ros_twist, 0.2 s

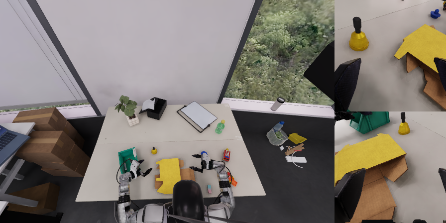R 312 -81 91, 26 93 -25, 94 -30 -15, 84. L 281 225 91, 64 -68 -35, -66 -72 20, 84. Camera -57 70 1039, 65 3 -76, 3 -100 -1

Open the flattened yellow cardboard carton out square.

right_twist: {linear: {x: 0.021, y: 0.080, z: -0.073}, angular: {x: -0.19, y: -0.14, z: 0.33}}
right_gripper: {position: 0.084}
left_twist: {linear: {x: 0.000, y: 0.000, z: 0.000}, angular: {x: 0.00, y: 0.00, z: 0.00}}
left_gripper: {position: 0.084}
